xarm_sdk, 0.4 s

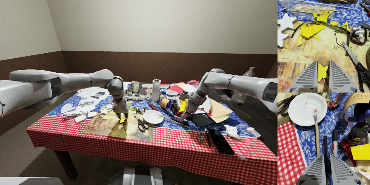R 381 -286 26, 17 26 -95, 85 -52 1, 16. L 411 132 20, 34 -1 -94, -5 -100 0, 36. Base. Camera -243 23 566, 89 -1 -46, -1 -100 0
right.set_servo_cartesian([380.6, -285.5, 26.4, 179.7, -17.9, 58.4])
right.set_gripper_position(114)
left.set_servo_cartesian([410.8, 132.3, 19.8, -179.8, -20.1, -2.7])
left.set_gripper_position(254)
base.move(0.0, 0.0, 0.0)

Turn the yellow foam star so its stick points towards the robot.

right.set_servo_cartesian([380.7, -284.6, 26.4, 179.7, -17.9, 58.4])
right.set_gripper_position(122)
left.set_servo_cartesian([404.3, 140.2, 22.9, -179.8, -18.4, -2.5])
left.set_gripper_position(466)
base.move(0.0, -0.1, 0.0)
